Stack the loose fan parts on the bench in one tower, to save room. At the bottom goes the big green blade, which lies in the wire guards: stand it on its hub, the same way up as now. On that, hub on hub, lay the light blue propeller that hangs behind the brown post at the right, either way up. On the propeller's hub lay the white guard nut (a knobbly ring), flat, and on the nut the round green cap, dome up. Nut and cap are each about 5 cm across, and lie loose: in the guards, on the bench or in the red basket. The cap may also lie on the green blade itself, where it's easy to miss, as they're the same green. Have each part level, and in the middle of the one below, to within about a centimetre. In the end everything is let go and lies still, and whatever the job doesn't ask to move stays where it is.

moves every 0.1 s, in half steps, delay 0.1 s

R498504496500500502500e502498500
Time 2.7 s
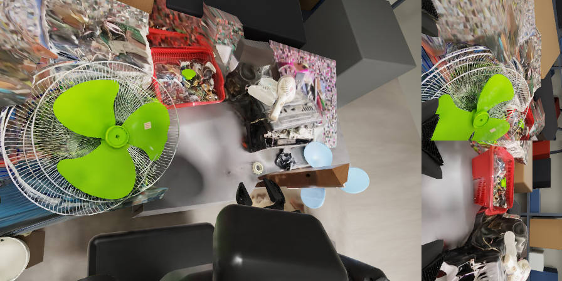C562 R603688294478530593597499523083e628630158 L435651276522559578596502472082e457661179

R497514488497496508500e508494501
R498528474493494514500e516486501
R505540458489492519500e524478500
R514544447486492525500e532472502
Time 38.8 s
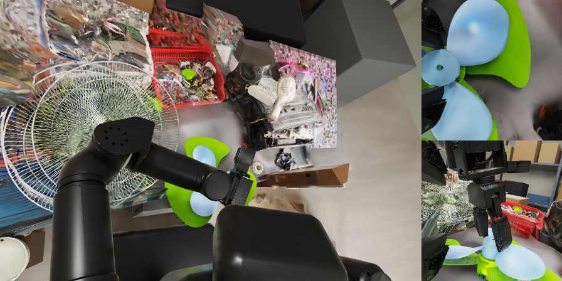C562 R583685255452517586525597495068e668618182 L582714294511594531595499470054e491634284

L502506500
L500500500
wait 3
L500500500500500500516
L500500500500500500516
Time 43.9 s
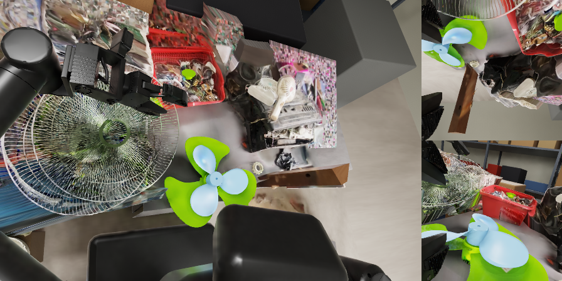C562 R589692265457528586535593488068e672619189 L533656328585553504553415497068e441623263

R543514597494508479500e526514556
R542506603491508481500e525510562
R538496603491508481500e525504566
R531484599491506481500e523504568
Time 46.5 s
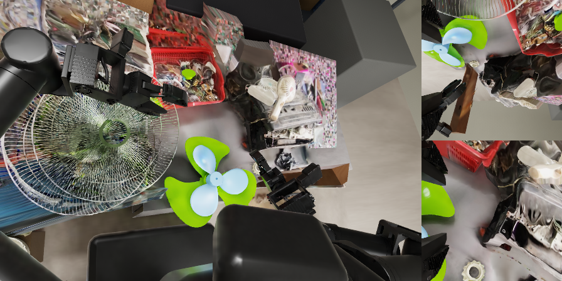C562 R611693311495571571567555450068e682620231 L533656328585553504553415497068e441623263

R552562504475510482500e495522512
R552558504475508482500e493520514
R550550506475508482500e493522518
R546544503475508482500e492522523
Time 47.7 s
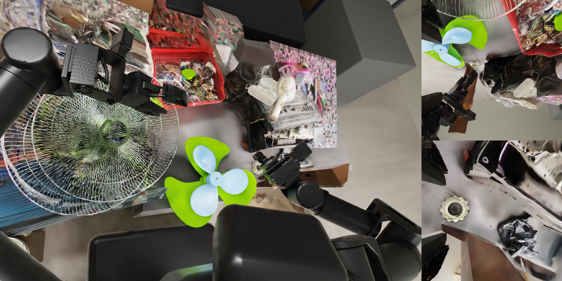C562 R635717310530591528567501425068e678630242 L533656328585553504553415497068e441623263

hold
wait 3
R509530511502500498500e492522499
R520586522504500494500e476560494
R523606516505500492500e472568494
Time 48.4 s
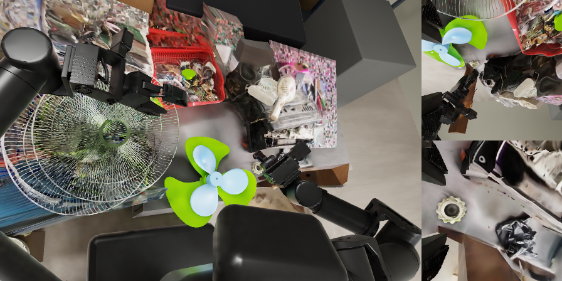C562 R636721313531590530567502425068e677632242 L533656328585553504553415497068e441623263

R514564499e482538497
R506518498
hold
hold
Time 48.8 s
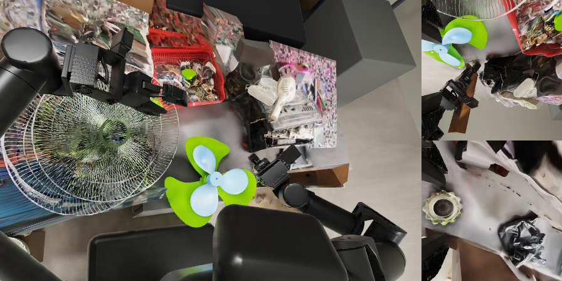C562 R638731313534589530567500425068e674639241 L533656328585553504553415497068e441623263

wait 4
R500500502500500500494
R500502502500500500494
R500504502500500500495
R500504502
R500504500
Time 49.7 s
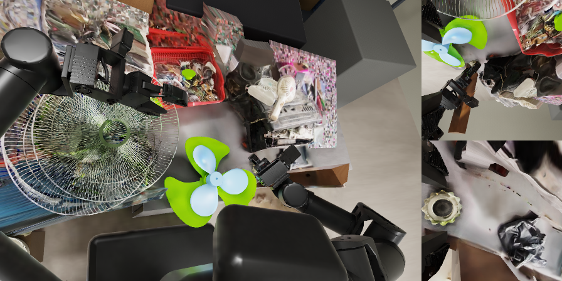C562 R638732314534589530566500425063e674640241 L533656328585553504553415497068e441623263

R500504500
R498506500
R498506500
R500506500
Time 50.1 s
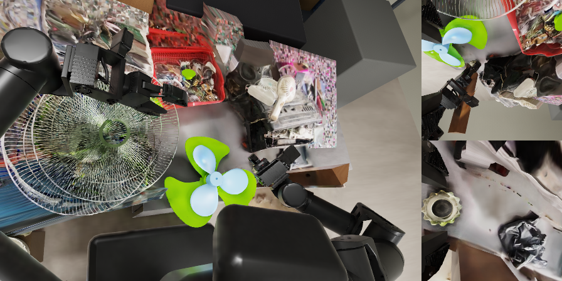C562 R638733314534589531566501425063e674640241 L533656328585553504553415497068e441623263

R500506500
R500506500
R498506500e499496510
R500504500e499494512
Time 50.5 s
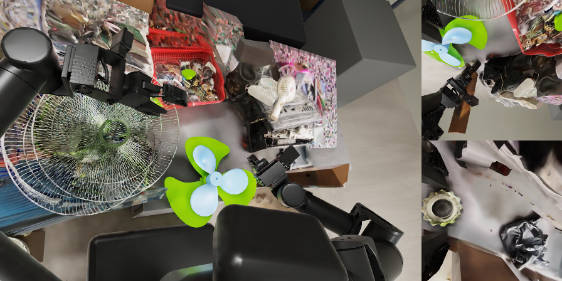C562 R638734314533589531567501425063e674641241 L533656328585553504553415497068e441623263

R502504500
R502504500
R502504500
R500500500
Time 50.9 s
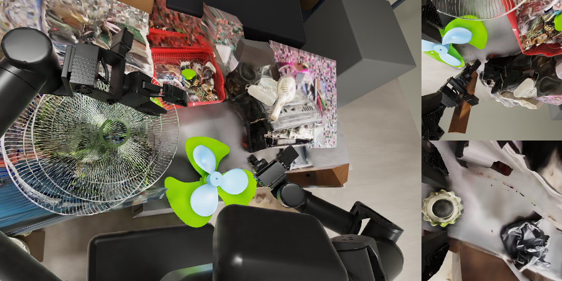C562 R638734314534589531567501425063e674640242 L533656328585553504553415497068e441623263

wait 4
R500498500
R500498500500500500494
R500498500500500500494
R500496500500500500487
R500498500500500500487
R500500500500500500487
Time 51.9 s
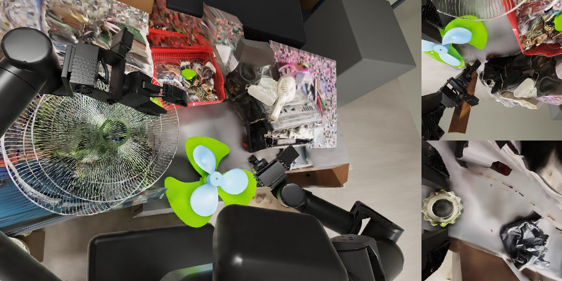C562 R638734314534589530567500425058e674640242 L533656328585553504553415497068e441623263

R500500500500500500487
R500500500500500500487
R500500500500500500494
R500500500500500500494
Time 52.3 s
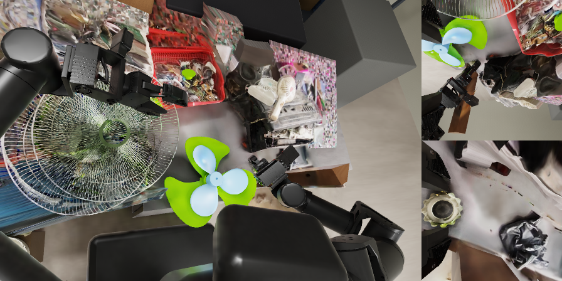C562 R638733314534589531566500425052e674640243 L533656328585553504553415497068e441623263

R500500500500500500494
R500500500500500500504
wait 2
R500498500
R500494500
R500488500
R502480500
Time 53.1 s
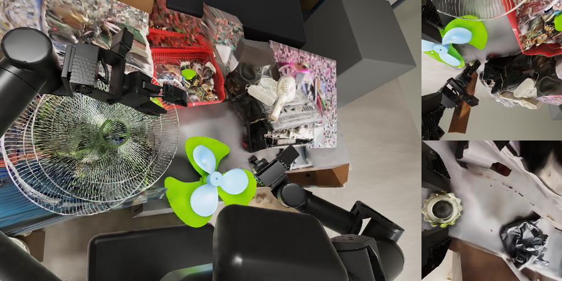C562 R638733313534589530567500425052e674639243 L533656328585553504553415497068e441623263

R498470500500498502500
R496462498
R488450495498496502500
R481442489496494504500
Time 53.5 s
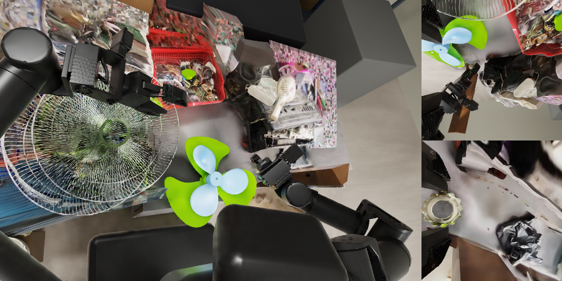C562 R638727313533590530567500426052e676634243 L533656328585553504553415497068e441623263

R473424492496486506500
R469410492496482506500
R466402497498478506500
R464404499498474504500
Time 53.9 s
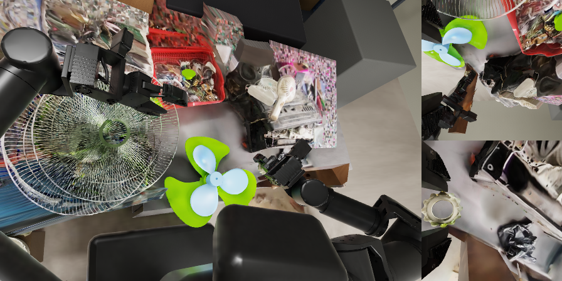C562 R633713309527592528573499432052e680623244 L533656328585553504553415497068e441623263

R477440506500482502500
R489476507502494500500
hold
hold
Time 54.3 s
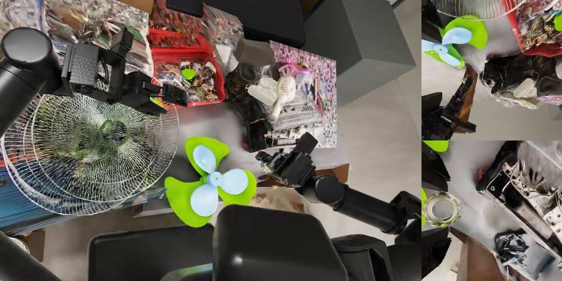C562 R629703310523593529579499439052e681614245 L533656328585553504553415497068e441623263

hold
hold
R494498502502496502500e500494500
R478498504504488502500e500498502
R458498505504478504500e498506504
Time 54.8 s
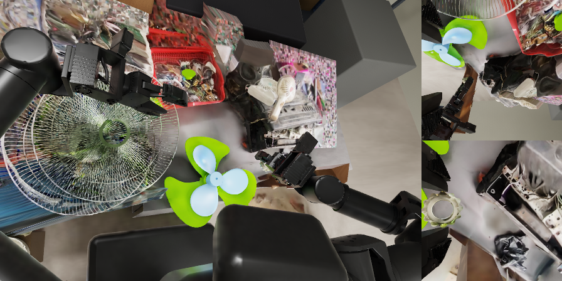C562 R628703310522593531581501441052e681614245 L533656328585553504553415497068e441623263

R432498503504466506500e497512508
R414494502506456506500e495514512
R398492496507448509500e493516518
R390490490510442507500e492514521
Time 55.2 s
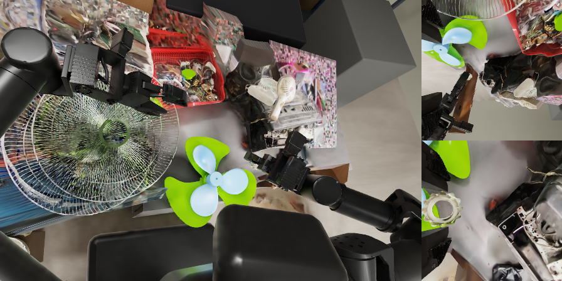C562 R614702311509592538593506464052e680617247 L533656328585553504553415497068e441623263

R391488478508436505500e490512527
R394490466506434502500e488508531
R408490463508436499500e487504533
R423494456508438495500e487498535
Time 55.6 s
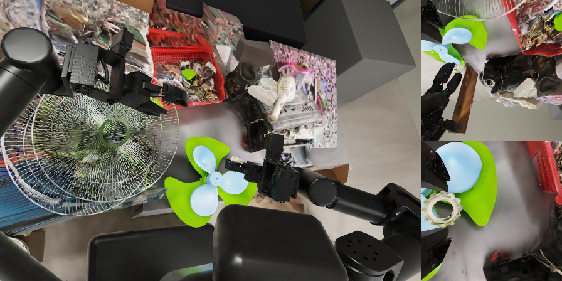C562 R592700306488589543599510508052e678619252 L533656328585553504553415497068e441623263

R441498453507442492500e487494533
R459502455505448490500e488490529
R477504462503458490500e490490525
R488504471503468490500e493490519
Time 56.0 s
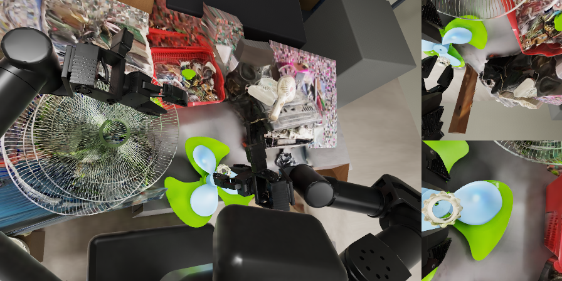C562 R581700297476589540589503545052e676618258 L533656328585553504553415497068e441623263

R495504484502482494500e495494512
R497502492500492498500e498498506
hold
hold
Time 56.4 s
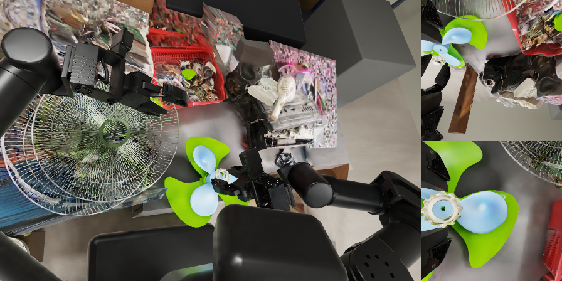C562 R580700295475589538583500555052e675617260 L533656328585553504553415497068e441623263

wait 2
R500516500e498506502
R500544500e496518504
R502556494e494520504
R505536490e496512502
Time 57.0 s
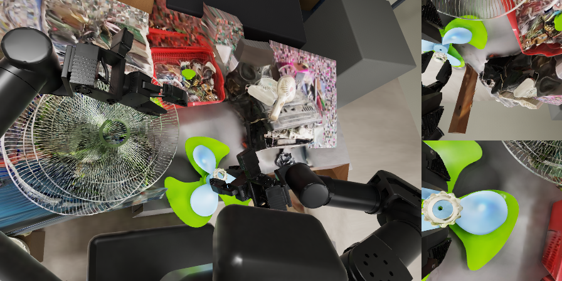C562 R580704295474588539583499556052e675618261 L533656328585553504553415497068e441623263

R502514494
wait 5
R502502500
R500504500
R500504500
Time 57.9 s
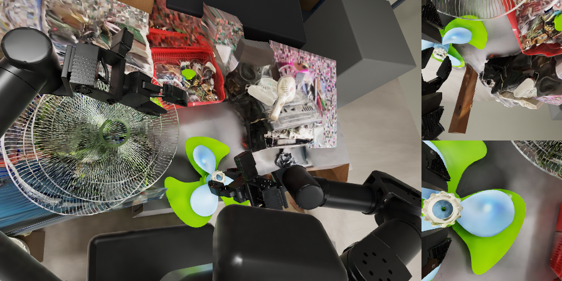C562 R580708294475589538583500555052e674620261 L533656328585553504553415497068e441623263

R500504498
hold
R500504500
hold
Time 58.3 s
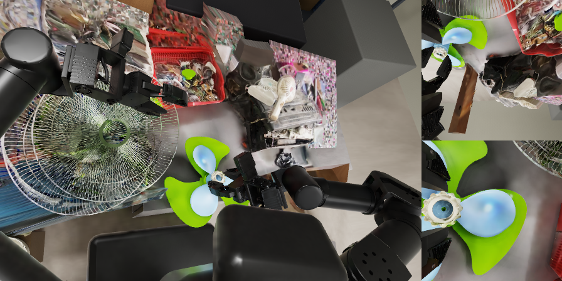C562 R580708294475589538583500555052e674620261 L533656328585553504553415497068e441623263

R500504500
hold
R498504498
R498504500
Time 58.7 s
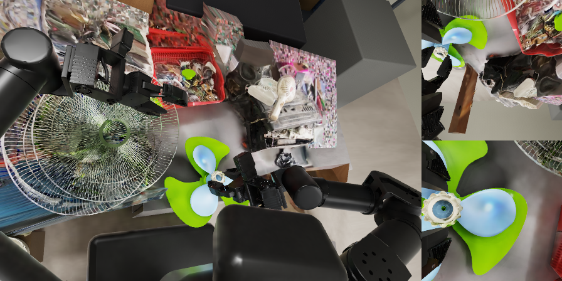C562 R580709294475589538583500555052e674620261 L533656328585553504553415497068e441623263

hold
R500504500
hold
R500504498
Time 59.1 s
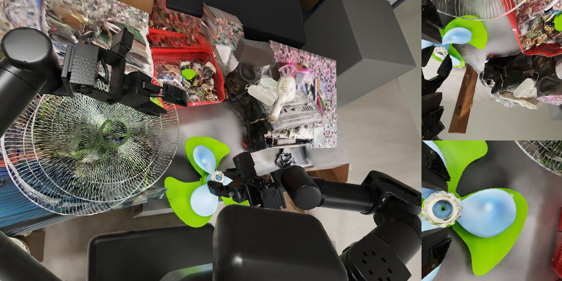C562 R580710295475589538583500555052e674621262 L533656328585553504553415497068e441623263

hold
R500504500
hold
R500500500
hold
R500498500
hold
R500498500500500500517
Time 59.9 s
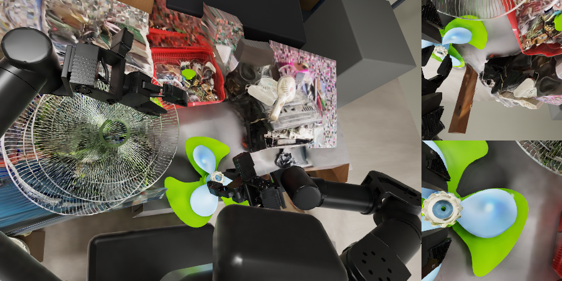C562 R580710294475589538583500555052e674621262 L533656328585553504553415497068e441623263

R500498500500500500517
R500498500500500500514
R500498500500500500507
hold
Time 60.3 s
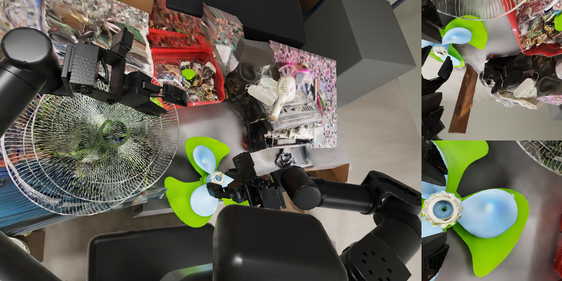C562 R580710294475589538583500555067e674621262 L533656328585553504553415497068e441623263

hold
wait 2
R495458516
R492418531
R483396561506500500500
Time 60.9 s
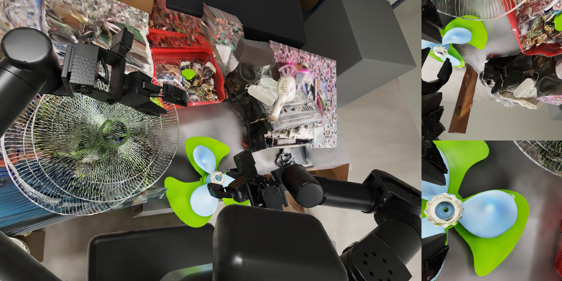C562 R580705295475590536583501555068e673619263 L533656328585553504553415497068e441623263

R481400573506500500500
R476404578
R478404581
R480404579
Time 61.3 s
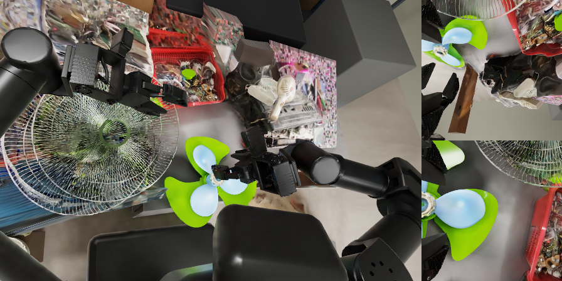C562 R576687306475590536583501555068e671612269 L533656328585553504553415497068e441623263

R480402581
R480402579
R480404579
R480404577
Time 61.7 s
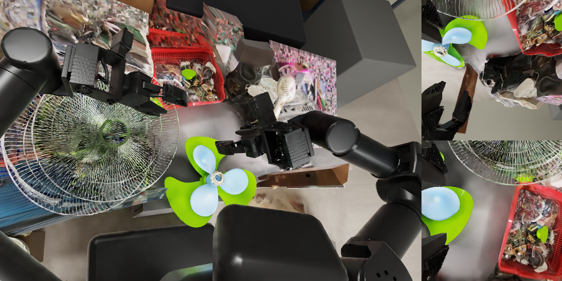C562 R572668320475590537583500556068e665605277 L533656328585553504553415497068e441623263

R480404577
R490440549
R498476522
hold
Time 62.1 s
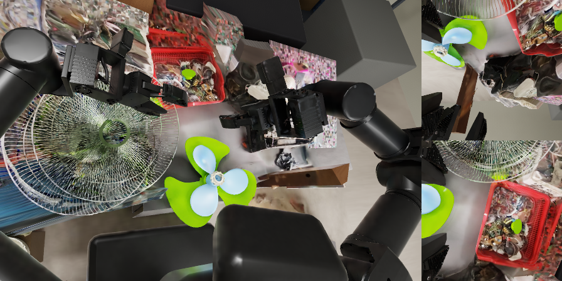C562 R569653331475589538583500555068e659599283 L533656328585553504553415497068e441623263

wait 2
R498504506e498502502
R488510521498500504500e491502509
R473520540497502508500e481504517
R466532558495504510500e470508524
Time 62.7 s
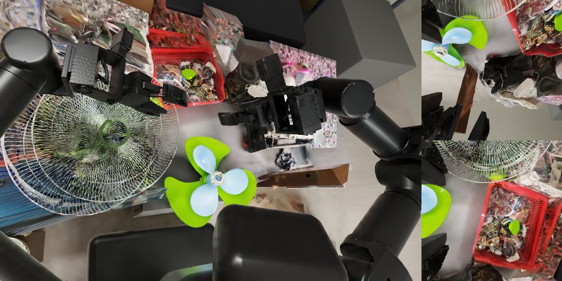C562 R567654334473588538583501555068e657599284 L533656328585553504553415497068e441623263

R458542573495504512500e462510531
R457550587495504512500e453512535
R459560595495504512500e445514536
R463568597497504510500e441516536
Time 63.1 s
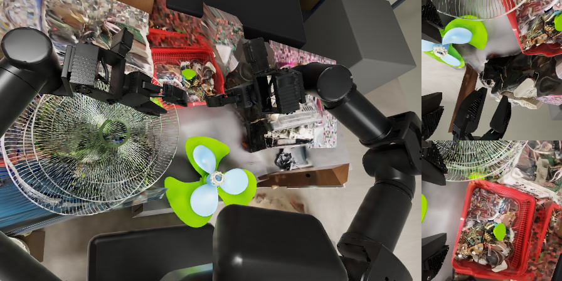C562 R558662349466587537583509554068e649601290 L533656328585553504553415497068e441623263

R471574598497504508500e437518533
R477578595498502506500e431520533
R487578591500500502500e432520529
R494576582500498500500e432520525
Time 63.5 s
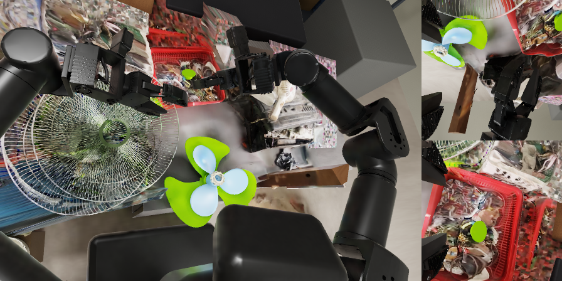C562 R551675369461585536583514555068e636604297 L533656328585553504553415497068e441623263

R501570570500496498500e434520519
R508562559500496496500e441520516
R511552547500496496500e449516510
R509542535500496496500e457514507
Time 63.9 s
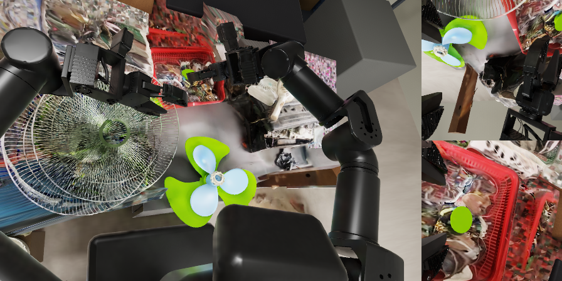C562 R551687382461585535580513558068e623607301 L533656328585553504553415497068e441623263

R510532525e470512504
R505520514e482508503
R504512506e492504501
R500506502
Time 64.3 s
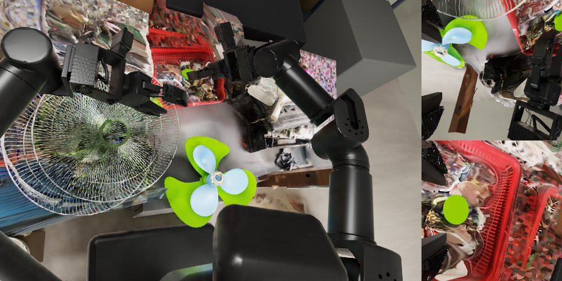C562 R552692386462586535580511559068e618609302 L533656328585553504553415497068e441623263

hold
hold
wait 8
R498506502e492502501
R493518508498500498500e472508502
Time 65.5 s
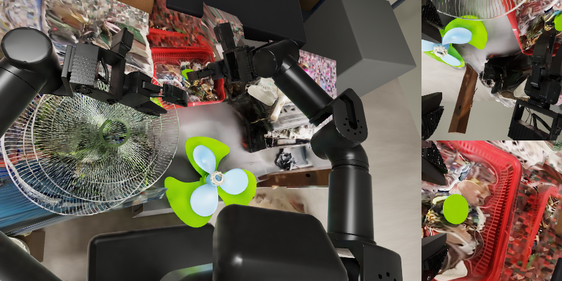C562 R552693387462585535580511559068e616609302 L533656328585553504553415497068e441623263

R487532515e446516504
R485538517496502498500e434520501
R493534518e436520497
R499522512e458514497
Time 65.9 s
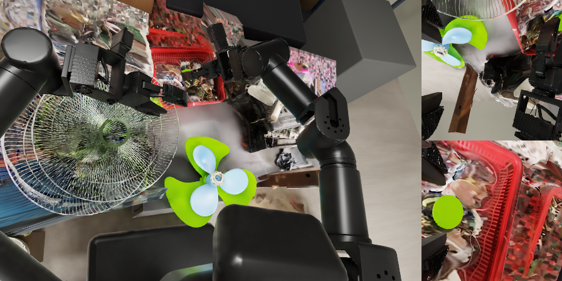C562 R548698389462586533580512559068e608612302 L533656328585553504553415497068e441623263

R505510508e482508499
R504502502
hold
hold
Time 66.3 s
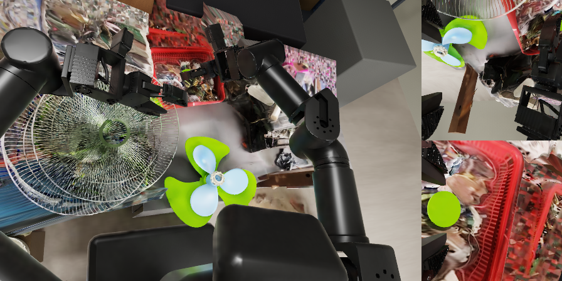C562 R548700390463586534580511559068e604613302 L533656328585553504553415497068e441623263

hold
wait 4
R500502502
R498504504
R498508504
